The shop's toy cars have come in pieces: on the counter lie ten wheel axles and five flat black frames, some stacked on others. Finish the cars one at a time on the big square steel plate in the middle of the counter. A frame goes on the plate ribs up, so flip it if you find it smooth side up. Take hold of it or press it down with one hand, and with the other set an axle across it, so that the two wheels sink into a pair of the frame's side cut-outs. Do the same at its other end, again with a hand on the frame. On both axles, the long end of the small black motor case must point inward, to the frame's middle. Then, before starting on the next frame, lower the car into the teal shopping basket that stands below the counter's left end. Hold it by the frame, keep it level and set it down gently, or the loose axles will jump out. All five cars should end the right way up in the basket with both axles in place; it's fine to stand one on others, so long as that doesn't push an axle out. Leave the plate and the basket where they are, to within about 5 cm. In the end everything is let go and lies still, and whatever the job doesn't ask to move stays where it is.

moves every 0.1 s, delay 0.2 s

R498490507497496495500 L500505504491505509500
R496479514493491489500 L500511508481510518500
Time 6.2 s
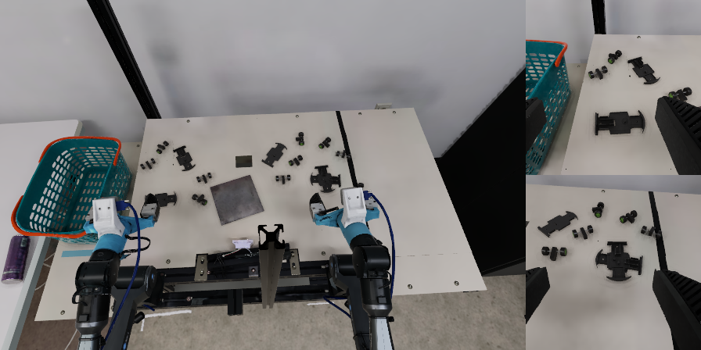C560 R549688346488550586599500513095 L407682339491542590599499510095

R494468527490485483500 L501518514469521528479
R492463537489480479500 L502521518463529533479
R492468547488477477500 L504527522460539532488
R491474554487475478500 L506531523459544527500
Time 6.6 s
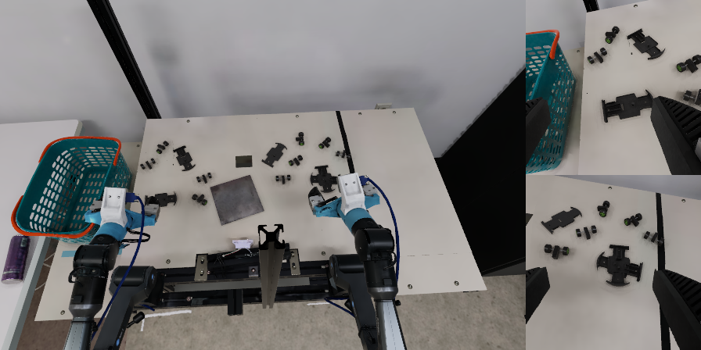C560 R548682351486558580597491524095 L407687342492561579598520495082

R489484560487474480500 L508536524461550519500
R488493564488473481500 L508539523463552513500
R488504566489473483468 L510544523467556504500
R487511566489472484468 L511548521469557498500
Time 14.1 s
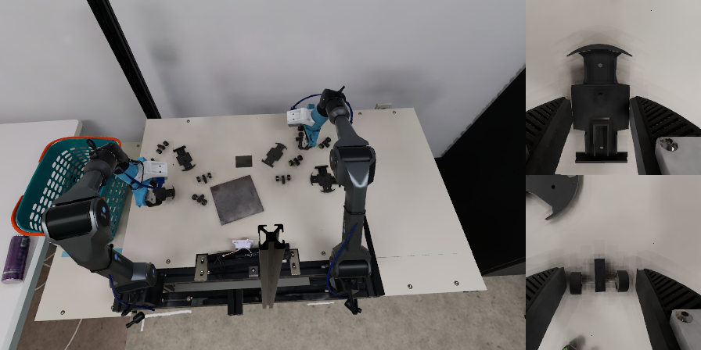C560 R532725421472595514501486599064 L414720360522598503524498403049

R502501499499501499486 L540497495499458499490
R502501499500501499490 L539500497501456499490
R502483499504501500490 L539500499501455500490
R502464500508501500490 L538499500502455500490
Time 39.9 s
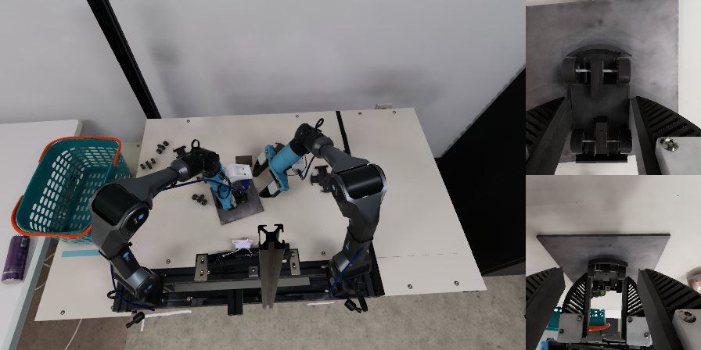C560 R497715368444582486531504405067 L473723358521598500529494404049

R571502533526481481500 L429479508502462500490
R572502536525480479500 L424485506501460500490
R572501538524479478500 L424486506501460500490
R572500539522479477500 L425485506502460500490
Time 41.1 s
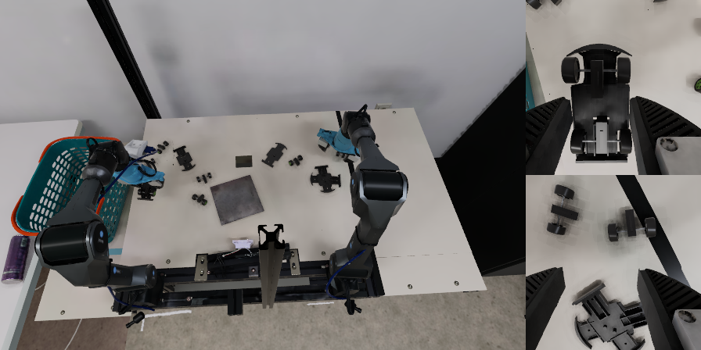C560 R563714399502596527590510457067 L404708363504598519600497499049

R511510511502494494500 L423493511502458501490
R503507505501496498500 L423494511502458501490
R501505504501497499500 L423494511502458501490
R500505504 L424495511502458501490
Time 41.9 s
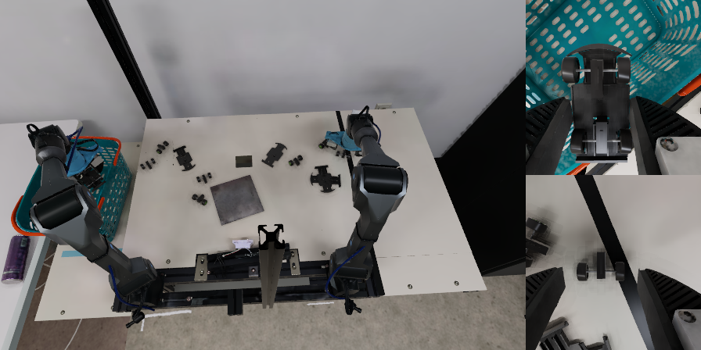C560 R572717404511594532594501466067 L354708367486598514560497580049

R499505503 L468558511502473502490
R499505503 L473563512503475503490
R499505502 L477565511503476502490
R500504501 L485563507502480502490
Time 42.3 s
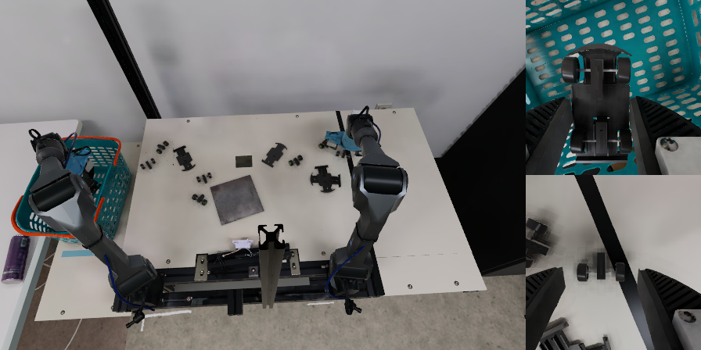C560 R572717405511594532594501467067 L343725368484598506530499595049

R500502501 L492559504502482502490
L495546503503487503490
L497535504503490503490
L497517505503494503490
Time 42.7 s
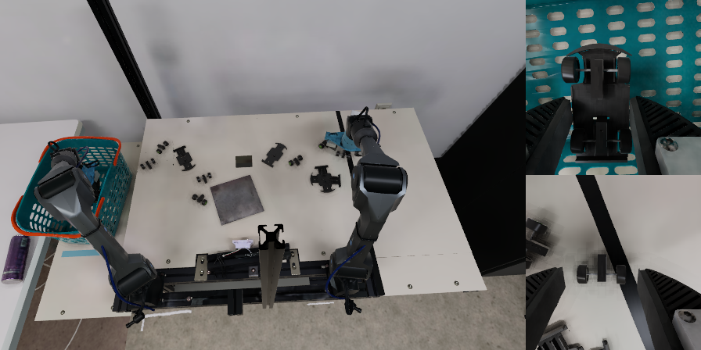C560 R572718405511594533595501468067 L340747367482598501507500600049

L497505506503498503490
L498498506503500502490
L498496506502501502490
L499496506
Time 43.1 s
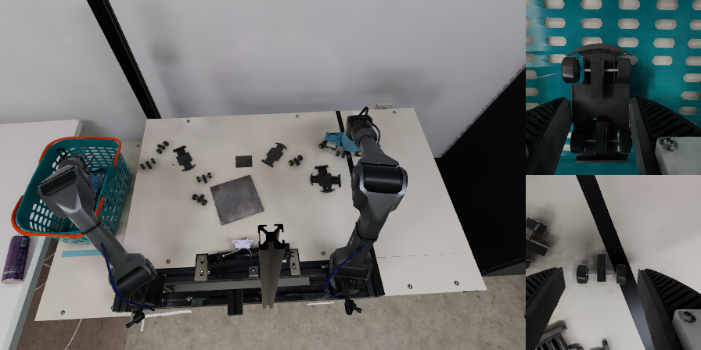C560 R572719405510594532595500468067 L339755367481598500499500600049

L499496506
L499496506
L498496505
L498496505
L498496505
L498496505
L498496505
L498496505
L498496504
L499496503
L499497503
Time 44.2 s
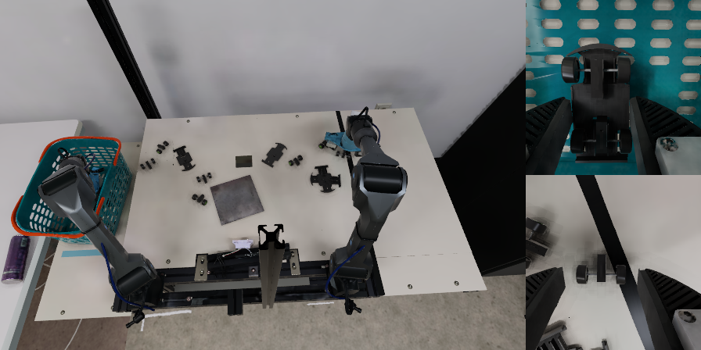C560 R572719405511594532595500468067 L339755367480598500500500600049

L498497503
L498497502
L498497502
L498497502
L498497502
L498497502
L499497502
L499497502
L499497501
L498500501
L497503502
L496504502
L496507501
L496510500
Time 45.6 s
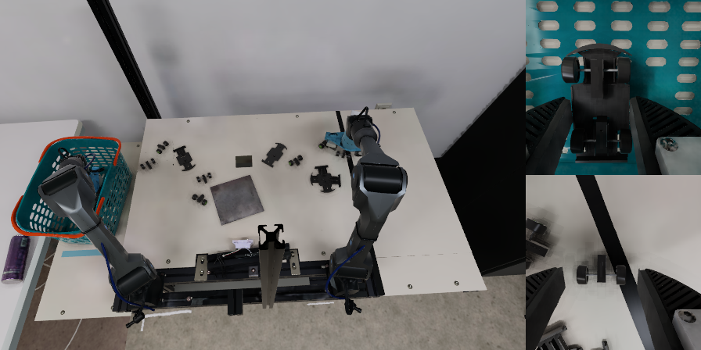C560 R572719405511594533595500468067 L339755368480598501500499600049

L496511499
L496511499
L496511499500501500490
L496510499
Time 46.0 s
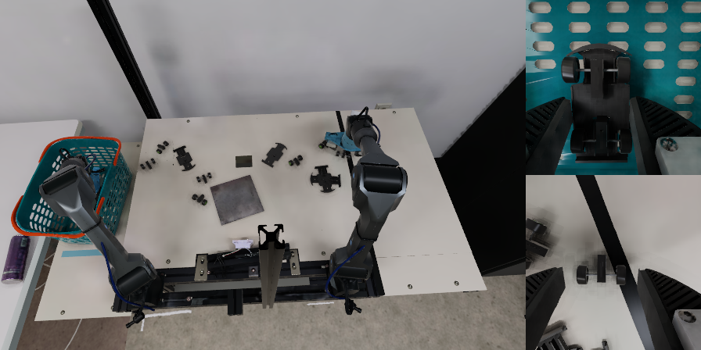C560 R572719405511594533595500468067 L338757369479598502501498600049

L497510498
L497511497
L498511496
L498511496
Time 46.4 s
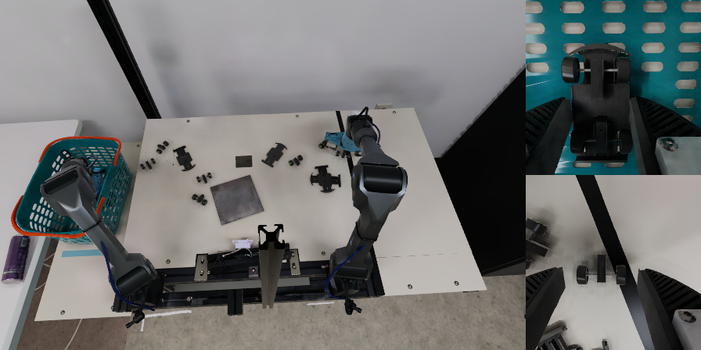C560 R572719405511594533595500468067 L338759370479598503502497600049

L498510496
L499510496
L499510496
L499511496
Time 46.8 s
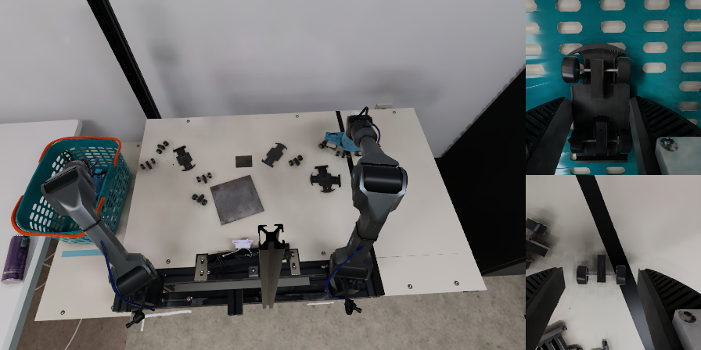C560 R572719405511594533595500468067 L337761370479598503503498600049

L499511496
L499511496
L499511496
L499513496
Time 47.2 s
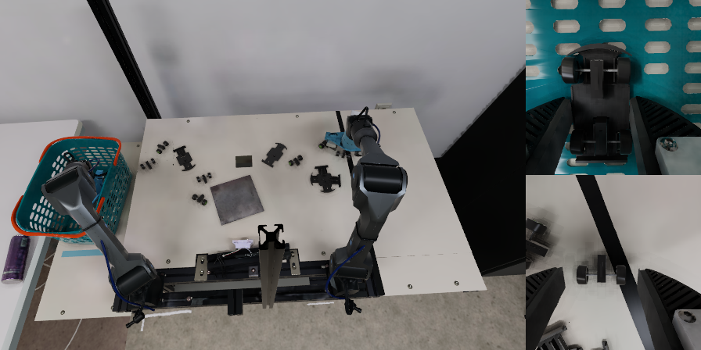C560 R572719405511594533595500468067 L337763370479598503503497600049

L500500500500500500490
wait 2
L499502498
L499502498500500500514
L499501499500500500509
L500502498500500500506
L500502497
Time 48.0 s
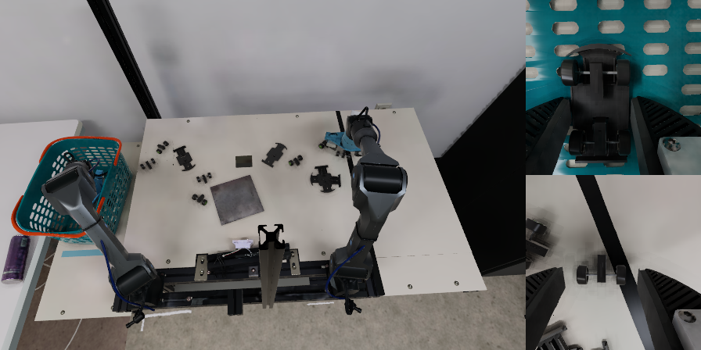C560 R572719405511594533595500468067 L337763370478598504503497600055

L500502497
L501502497
L501502497
L501502497
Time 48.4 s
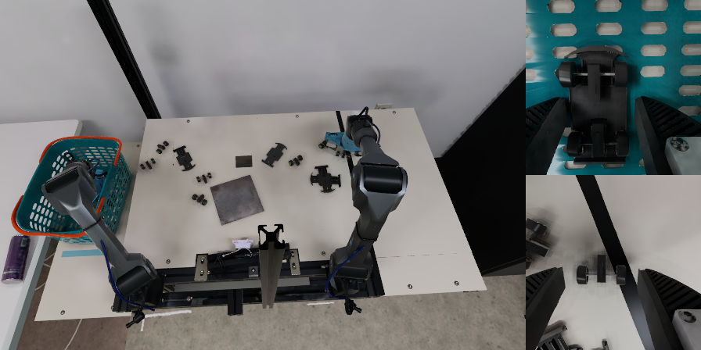C560 R572719405511594533595500468067 L337763370478597504503497600058

L505485496
L509467495
L505442493498504499500
L501426492497508498500
L502419491496515497500
L504416492497519497500
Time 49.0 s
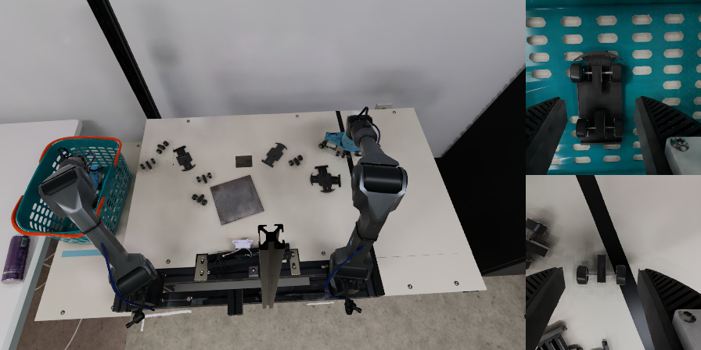C560 R572719405511594533595500468067 L336751371476597505506496600058

L513417489498523497500
L523418487499526498500
L540432486499531498500
L551445487499535498500
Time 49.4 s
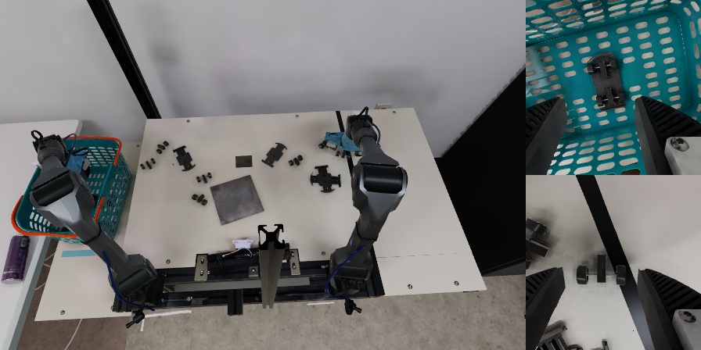C560 R572719405511594533595500468067 L338724370479597508528498596058

L569470486498541498500
L585491485496545497500
L593502485496548497500
L592504488498548498500
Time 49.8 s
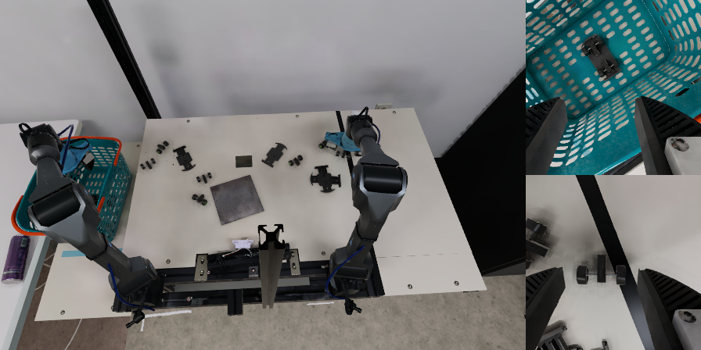C560 R572719405511594533595500468067 L353705367483597516562498578058

L587504497500541499500
L583505506500533499500
L575510527500514498516
L568513544499498497516
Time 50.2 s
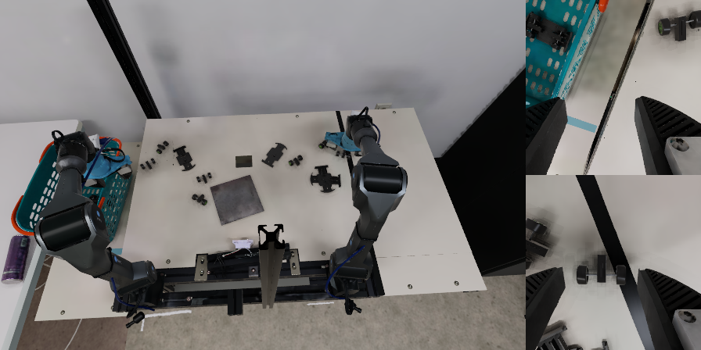C560 R572719405511594533595500468067 L382706365494598518593499538058

L563517555499486498510
L559519560499482499500
L558520558500481500500
L558520556500482500500
